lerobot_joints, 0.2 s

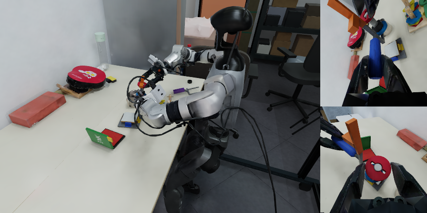R joints -73 -31 42 -19 88 54 -35, 320 87 213, 58 69 -43, 80 -57 16, 44. L joints -65 107 -87 2 -28 -51 -16, 295 194 193, 59 -71 -38, -59 -6 -81, 20. Camera -16 792 627, 28 -77 -57, -94 -35 0
{"right_j1.pos": -73.5, "right_j2.pos": -31.5, "right_j3.pos": 41.5, "right_j4.pos": -19.4, "right_j5.pos": 87.9, "right_j6.pos": 53.7, "right_j7.pos": -35.3, "right_grip.pos": 53, "left_j1.pos": -65.0, "left_j2.pos": 107.4, "left_j3.pos": -87.0, "left_j4.pos": 2.3, "left_j5.pos": -28.0, "left_j6.pos": -50.7, "left_j7.pos": -16.0, "left_grip.pos": 24}

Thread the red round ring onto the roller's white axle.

{"right_j1.pos": -71.5, "right_j2.pos": -32.3, "right_j3.pos": 39.5, "right_j4.pos": -16.5, "right_j5.pos": 89.0, "right_j6.pos": 51.9, "right_j7.pos": -29.3, "right_grip.pos": 30, "left_j1.pos": -65.0, "left_j2.pos": 107.4, "left_j3.pos": -87.0, "left_j4.pos": 2.3, "left_j5.pos": -28.0, "left_j6.pos": -50.7, "left_j7.pos": -16.0, "left_grip.pos": 9}
